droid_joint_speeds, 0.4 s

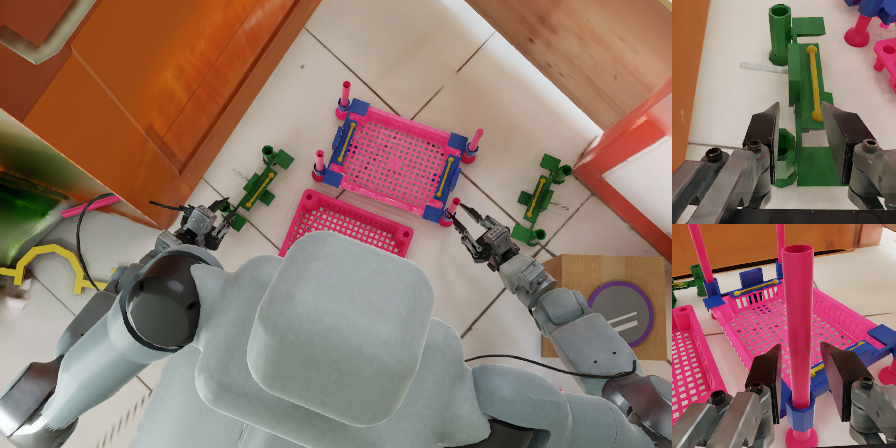R joints -43 39 -51 71 41 39 -17, 361 -122 136, 46 82 -34, 88 -48 1, 28. L joints 113 -63 -32 -89 -20 -17 14, 211 312 92, 78 -23 -58, -26 -96 3, 28. Camera 1 -3 1792, 15 6 -99, 37 -93 0

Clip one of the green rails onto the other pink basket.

[-0.06, 0.01, 0.10, 0.00, -0.03, -0.02, -0.04, 0.73, -0.24, -0.05, 0.08, 0.18, 0.02, 0.02, 0.01, 0.73]
